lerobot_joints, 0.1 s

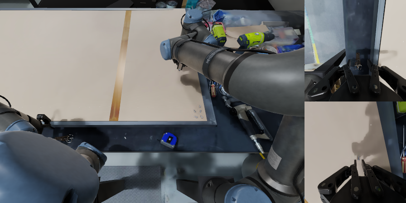R joints -69 -122 -87 -61 90 41, 669 -188 37, 0 0 -100, -35 -94 0, 20. L joints -31 -72 -146 -52 90 -32, 256 474 30, 0 0 -100, 100 0 0, 60. Camera 88 -11 692, 46 -1 -89, 0 -100 1
{"right_j1.pos": -68.7, "right_j2.pos": -121.8, "right_j3.pos": -87.1, "right_j4.pos": -60.8, "right_j5.pos": 90.3, "right_j6.pos": 40.6, "right_grip.pos": 22, "left_j1.pos": -30.9, "left_j2.pos": -71.6, "left_j3.pos": -146.2, "left_j4.pos": -51.9, "left_j5.pos": 90.3, "left_j6.pos": -31.7, "left_grip.pos": 68}

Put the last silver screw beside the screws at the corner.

{"right_j1.pos": -68.9, "right_j2.pos": -122.1, "right_j3.pos": -87.0, "right_j4.pos": -60.6, "right_j5.pos": 90.3, "right_j6.pos": 40.5, "right_grip.pos": 22, "left_j1.pos": -30.9, "left_j2.pos": -71.6, "left_j3.pos": -146.2, "left_j4.pos": -51.9, "left_j5.pos": 90.3, "left_j6.pos": -31.7, "left_grip.pos": 69}
